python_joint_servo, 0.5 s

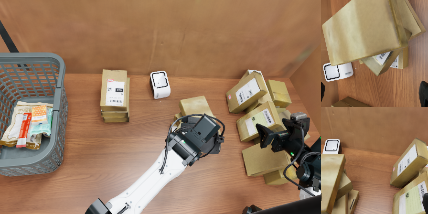R joints -31 49 54 -34 -40 -17, 284 -294 320, 92 17 -35, 18 -98 0, 103. L joints -48 85 80 -47 -11 55, 286 -31 246, 54 -35 -76, -80 7 -60, 92. Camera -17 198 921, 52 -16 -84, -9 -99 13
right.servo_j([-0.545, 0.848, 0.949, -0.593, -0.695, -0.303])
right.gripper.move(0.103)
left.servo_j([-0.840, 1.484, 1.395, -0.815, -0.194, 0.959])
left.gripper.move(0.092)

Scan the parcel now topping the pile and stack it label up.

left.servo_j([-1.218, 1.878, 1.441, -0.516, -0.913, 0.726])
left.gripper.move(0.095)
